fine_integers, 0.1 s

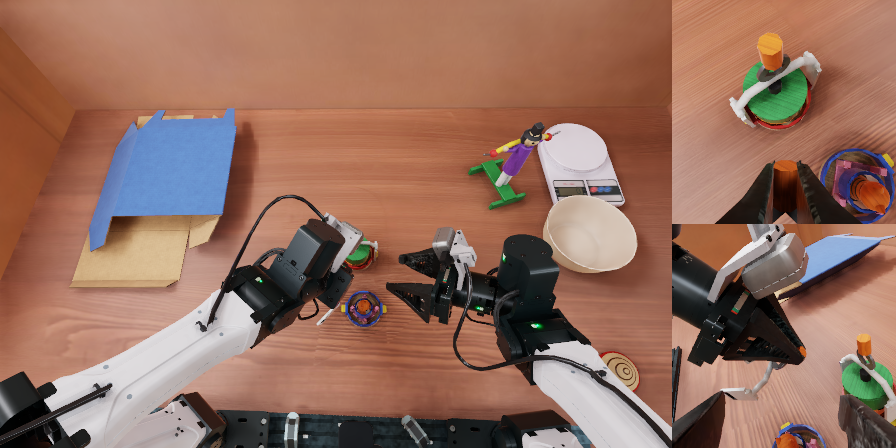R 243 -66 181, 30 92 -24, 86 -37 -34, 61. L 277 38 123, 50 -33 -80, -57 -82 -2, 12. Camera 49 6 752, 44 5 -90, 3 -100 -4
24317,-6601,18112,-17634,-8495,-10595,6127,27681,3809,12294,26970,-8538,8999,1212

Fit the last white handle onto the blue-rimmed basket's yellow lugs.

24606,-6289,17713,-17859,-8437,-10511,6190,27925,3267,16183,25352,-7034,12850,0
